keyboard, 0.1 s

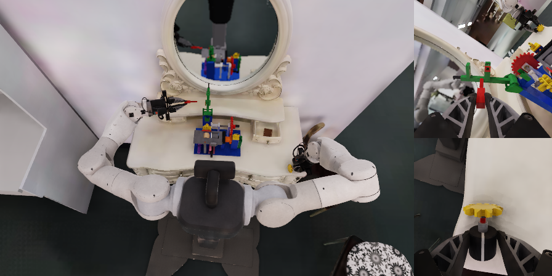R 493 1220 470, -12 99 3, -18 -5 98, 35. L -106 966 707, 96 11 25, 4 84 -54, 11. Camera 1242, 1 88 47, 100 -1 0

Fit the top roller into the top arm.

R> x35 L> d3 f2 s1 e1 x11
